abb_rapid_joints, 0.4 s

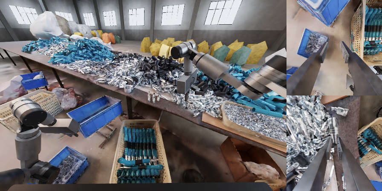R joints 11 95 17 -29 -112 -113 -17, 632 -286 88, 2 -23 -97, -73 67 -17, 11. L joints -120 -83 109 -135 -19 144 -32, 473 395 -56, 28 0 -96, 0 -100 0, 27. Torso joints 164. Base. Camera 137 0 448, 83 -1 -56, -1 -100 1
T_ROB_R: MoveAbsJ [11.3,94.6,17.4,-28.8,-111.6,-113.5,-17.4], vmax, fine, tool0;
T_ROB_R: g_MoveTo 11.2;
T_ROB_L: MoveAbsJ [-119.5,-82.9,108.7,-134.7,-18.6,143.8,-31.9], vmax, fine, tool0;
T_ROB_L: g_MoveTo 27.4;
Set_torso [164.0];
Set_base [0.0,0.0,0.0];

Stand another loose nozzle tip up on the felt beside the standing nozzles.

T_ROB_R: MoveAbsJ [11.3,94.2,17.6,-29.8,-111.6,-113.5,-17.2], vmax, fine, tool0;
T_ROB_R: g_MoveTo 0.0;
T_ROB_L: g_MoveTo 27.6;
